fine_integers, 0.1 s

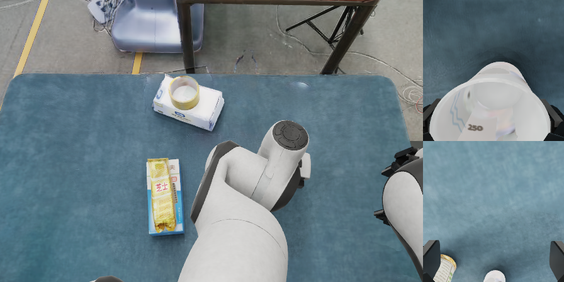R 334 -372 308, 0 0 -100, -91 41 0, 85. L 431 -172 68, -1 0 -100, -98 18 1, 69. Camera 224 -14 883, 39 -1 -92, -4 -100 0
33386,-37185,30834,-17023,26388,-32,8478,43087,-17168,6771,20065,-24029,-134,6851

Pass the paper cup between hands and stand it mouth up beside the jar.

33386,-37184,30834,-17023,26388,-32,8500,43498,-17259,6967,20069,-24165,9,6863
